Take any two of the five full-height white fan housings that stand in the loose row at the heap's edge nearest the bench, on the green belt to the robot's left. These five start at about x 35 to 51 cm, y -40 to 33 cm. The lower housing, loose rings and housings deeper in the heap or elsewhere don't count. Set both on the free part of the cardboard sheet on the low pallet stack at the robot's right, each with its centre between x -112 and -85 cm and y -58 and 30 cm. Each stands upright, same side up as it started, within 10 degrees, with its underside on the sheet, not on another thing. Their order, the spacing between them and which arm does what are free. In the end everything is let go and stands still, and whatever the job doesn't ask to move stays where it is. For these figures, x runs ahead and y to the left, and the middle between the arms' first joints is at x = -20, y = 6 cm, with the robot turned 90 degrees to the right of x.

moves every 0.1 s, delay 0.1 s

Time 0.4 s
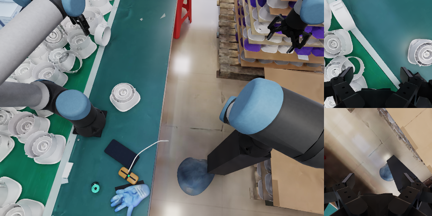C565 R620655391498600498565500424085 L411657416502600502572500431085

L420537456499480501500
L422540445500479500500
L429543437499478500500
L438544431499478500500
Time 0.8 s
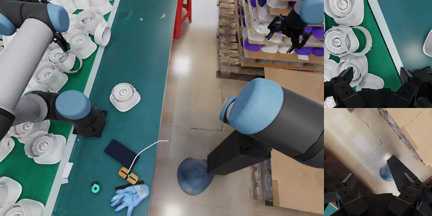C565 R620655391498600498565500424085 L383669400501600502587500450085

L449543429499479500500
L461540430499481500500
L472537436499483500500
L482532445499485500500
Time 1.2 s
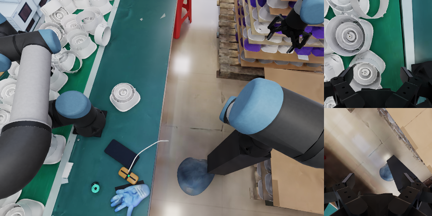C565 R620655391498600498565500424085 L365684376500600501597500474085

L489525458499489500500
L495516473499493500500
L498509487
L500504495
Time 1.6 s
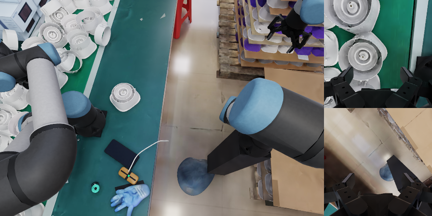C565 R620655391498600498565500424085 L361691363500600501599500487085

L500503497
L501503497
L501503498
L501502498
L500502499
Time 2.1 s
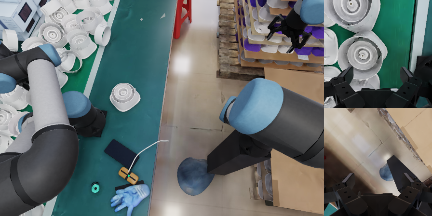C565 R620655391498600498565500424085 L361692362500600500599500487085

hold
hold
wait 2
L502511501
L505535502
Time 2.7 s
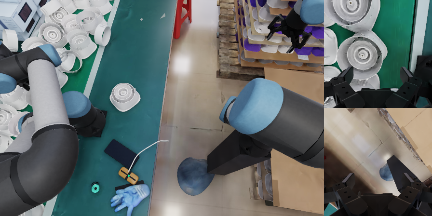C565 R620655391498600498565500424085 L361692362500600500599500487085

L510557501
L510553499
L506529499
L502508500
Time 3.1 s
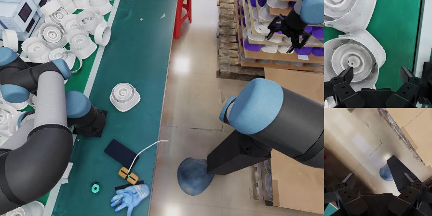C565 R620655391498600498565500424085 L364709362500600500599500487085

hold
hold
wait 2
L500499500500500500460
L500499500500500500460
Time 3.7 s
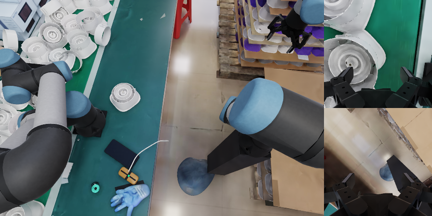C565 R620655391498600498565500424085 L364710362500600500599500487084

L500499500500500500460
L499499501500500500460
L499499501500500500460
L500499501500500500460
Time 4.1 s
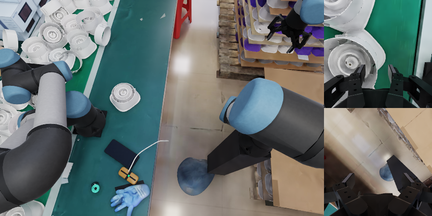C565 R620655391498600498565500424085 L364710362500600500599500487035

L500499500501500500472
L500499500501500500487
hold
hold
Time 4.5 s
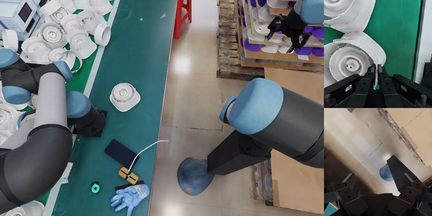C565 R620655391498600498565500424085 L364709362500600500599500487004

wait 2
L501494500
L501488500
L502483500
L501488501
